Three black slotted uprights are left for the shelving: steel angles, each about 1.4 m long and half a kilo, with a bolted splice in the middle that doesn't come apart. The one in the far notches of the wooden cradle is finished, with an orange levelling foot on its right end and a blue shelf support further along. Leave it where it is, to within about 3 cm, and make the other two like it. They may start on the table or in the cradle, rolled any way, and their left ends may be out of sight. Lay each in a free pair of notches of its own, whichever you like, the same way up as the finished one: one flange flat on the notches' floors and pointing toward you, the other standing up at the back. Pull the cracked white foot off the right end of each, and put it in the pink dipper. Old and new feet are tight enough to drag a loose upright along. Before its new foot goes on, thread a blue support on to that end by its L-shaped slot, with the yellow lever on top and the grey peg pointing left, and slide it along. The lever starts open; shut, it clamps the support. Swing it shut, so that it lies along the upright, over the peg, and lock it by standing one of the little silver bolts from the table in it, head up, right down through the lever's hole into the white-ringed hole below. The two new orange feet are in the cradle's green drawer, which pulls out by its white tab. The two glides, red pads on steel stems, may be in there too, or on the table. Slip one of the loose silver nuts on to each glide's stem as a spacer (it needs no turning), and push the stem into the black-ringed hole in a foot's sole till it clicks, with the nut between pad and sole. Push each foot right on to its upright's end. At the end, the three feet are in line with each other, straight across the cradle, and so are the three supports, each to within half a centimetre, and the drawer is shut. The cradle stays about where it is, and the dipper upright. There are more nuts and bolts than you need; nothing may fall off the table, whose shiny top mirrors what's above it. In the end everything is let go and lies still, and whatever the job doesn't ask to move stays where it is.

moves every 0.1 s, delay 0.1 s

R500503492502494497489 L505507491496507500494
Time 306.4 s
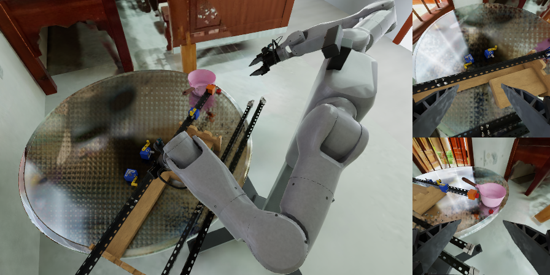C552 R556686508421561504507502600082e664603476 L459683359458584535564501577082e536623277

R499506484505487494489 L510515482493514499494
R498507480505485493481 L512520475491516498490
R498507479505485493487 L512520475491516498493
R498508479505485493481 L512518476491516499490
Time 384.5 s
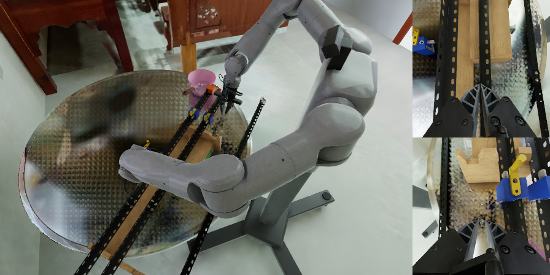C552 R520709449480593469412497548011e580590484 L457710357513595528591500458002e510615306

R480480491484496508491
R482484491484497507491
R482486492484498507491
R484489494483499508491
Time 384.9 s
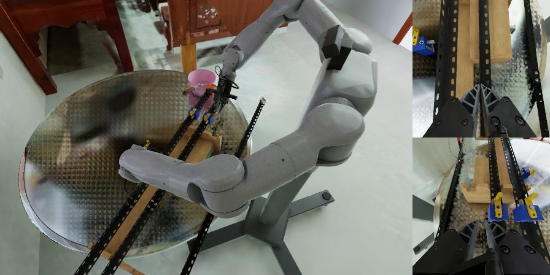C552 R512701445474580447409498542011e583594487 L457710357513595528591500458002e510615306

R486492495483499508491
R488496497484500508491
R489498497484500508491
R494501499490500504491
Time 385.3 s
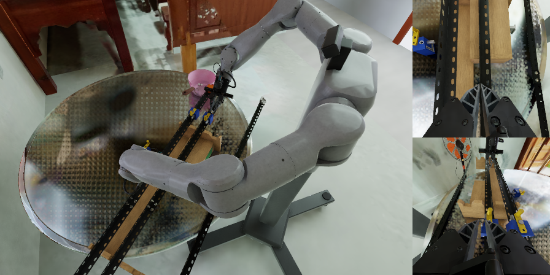C552 R506696442466561428408497540011e583603488 L457710357513595528591500458002e510615306

R495502500491501503491
R492498497489500505491
R494501499490501505491
R496502499494501502491
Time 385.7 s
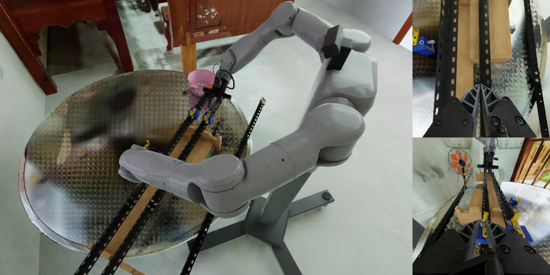C552 R503696442462547420409496541011e582611488 L457710357513595528591500458002e510615306

R497501499495500502491
R495498498493500504491
R495500498492500504491
R495501498492500503491
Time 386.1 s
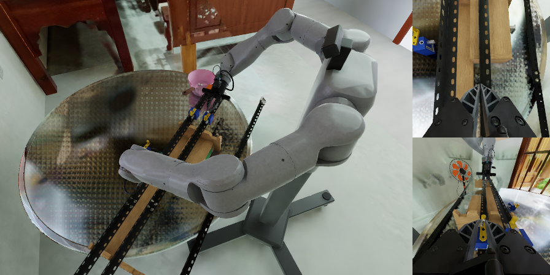C552 R502696441460538416409496541011e581617486 L457710357513595528591500458002e510615306

R495501498494500502491
R498501498
hold
hold
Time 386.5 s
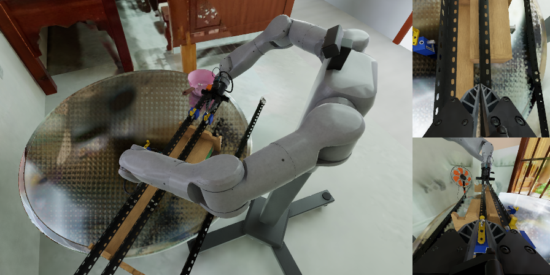C552 R501696441460532414409497542011e580622485 L457710357513595528591500458002e510615306

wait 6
R500502502
R500504502
R500506502
R500506501
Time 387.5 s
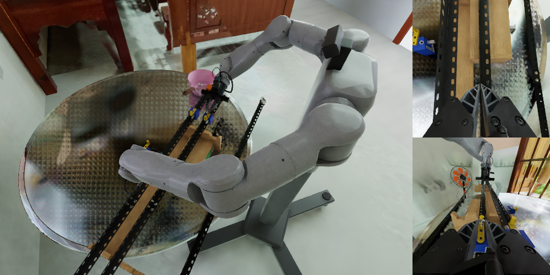C552 R500697441459531414409497542011e580622485 L457710357513595528591500458002e510615306

R500506502
R501506502
R501504501
R500502500
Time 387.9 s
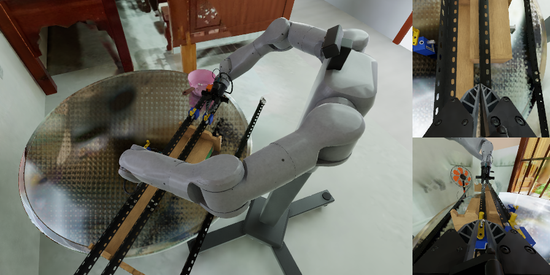C552 R501699442459531414409497542011e579624484 L457710357513595528591500458002e510615306

hold
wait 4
R500501500
R500502499
R500503499
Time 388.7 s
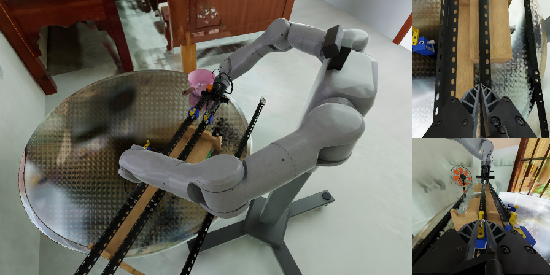C552 R500699442460531414409497542011e579625484 L457710357513595528591500458002e510615306

R500502499
R500502499
R500503499
R499503499
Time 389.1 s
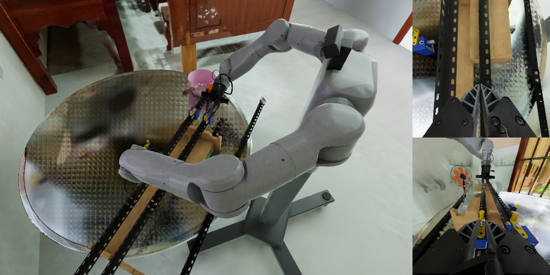C552 R501700441460531414409497542011e579625483 L457710357513595528591500458002e510615306

R499503499
R499503500
R500503500e504506500
R500502500e504505501
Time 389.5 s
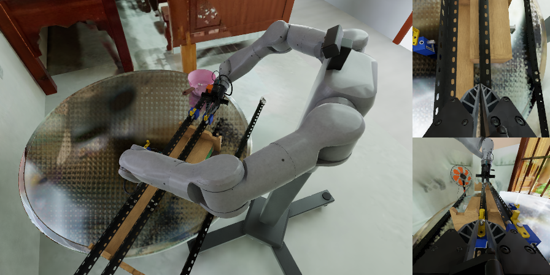C552 R500701441460531414409497541011e578626483 L457710357513595528591500458002e510615306

hold
hold
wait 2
R500500501500501500514
R500500501500501500511
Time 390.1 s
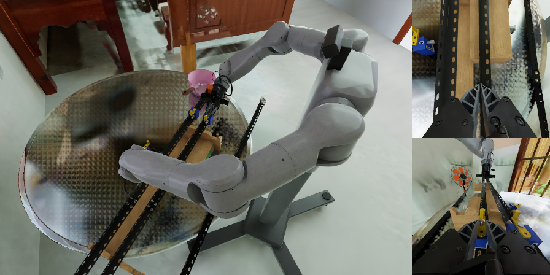C552 R500702441459531414409497542012e579627483 L457710357513595528591500458002e510615306

R500500500500500500507
hold
hold
hold
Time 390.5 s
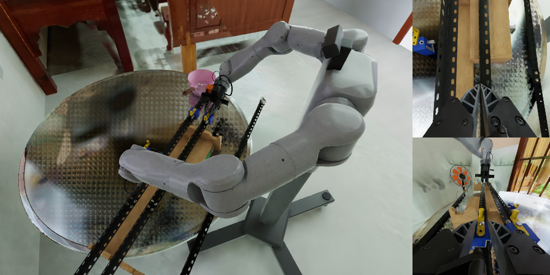C552 R500702441459531414409497542021e580626484 L457710357513595528591500458002e510615306

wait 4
R504485504501501499500
R508470509502502498500
R510479507506506494500
R511496501509510490500
R515503493508510489500
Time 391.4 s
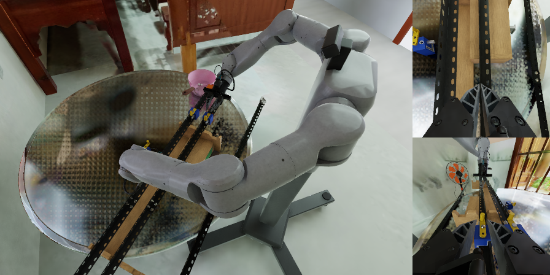C552 R503696443456540419412500548021e585617489 L457710357513595528591500458002e510615306

R514502493508510489500
R514505493508510489504
R513506493508511490500
R514510493509511490500
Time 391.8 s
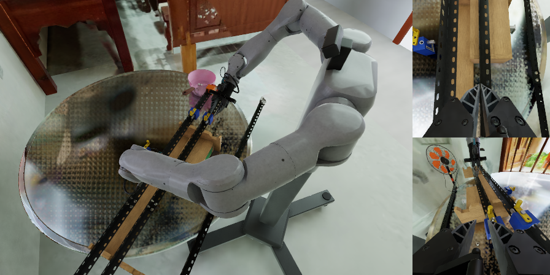C552 R508700440452557433422507562023e592608492 L457710357513595528591500458002e510615306

R514512492509511490500
R514516491508511491500
R514519490508511491500
R515524490508512490500
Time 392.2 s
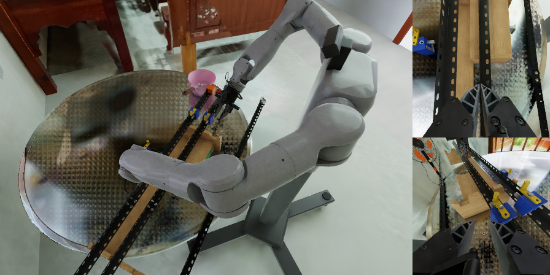C552 R513706438451572451436508576024e594604493 L457710357513595528591500458002e510615306

R515526489508512491500
R515527489507511492500
R513523489506509493500
R511519490505507495500
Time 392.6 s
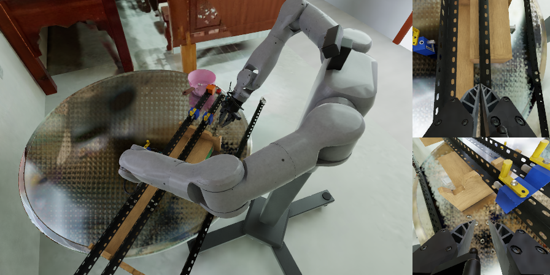C552 R517716437452583469452505588024e590607491 L457710357513595528591500458002e510615306

R507510492502503497500
R507509494501502497500
R504509496502504497500
R505510495503504497500
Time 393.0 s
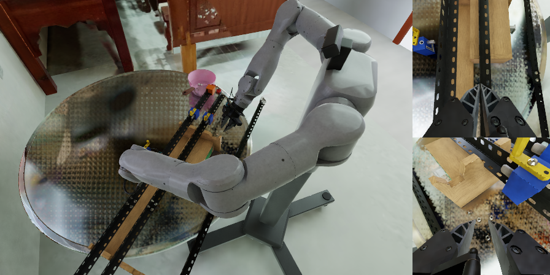C552 R520721435455586476458503591024e586609490 L457710357513595528591500458002e510615306

R505508495502503498500
R505507496501502498500
R504505497501502499500
R502505497501502499500
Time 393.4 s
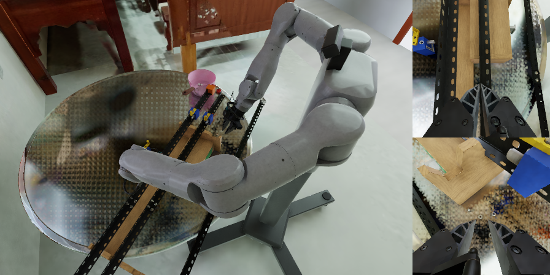C552 R521724434456588481463501593024e584612489 L457710357513595528591500458002e510615306

R503505497501502498500
R502505498
R501503499501501499500
hold
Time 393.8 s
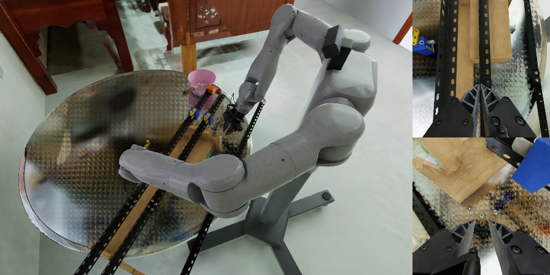C552 R522726433457589483465501594024e583613488 L457710357513595528591500458002e510615306

hold
hold
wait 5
R497505498
R493509496
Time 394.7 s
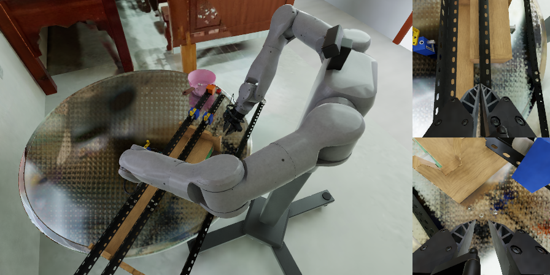C552 R522727433458589484465500594024e582613487 L457710357513595528591500458002e510615306

R492510496
R493507497
R496506498
R497505499
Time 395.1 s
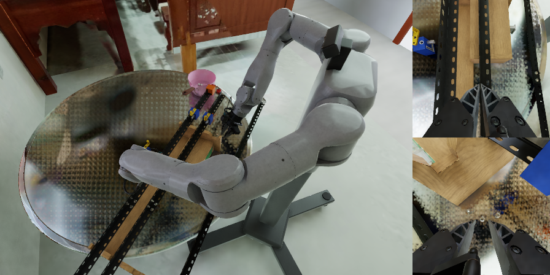C552 R520730432458589484465500594024e579616486 L457710357513595528591500458002e510615306

R498506500
R498504500
R498504500
R498504500
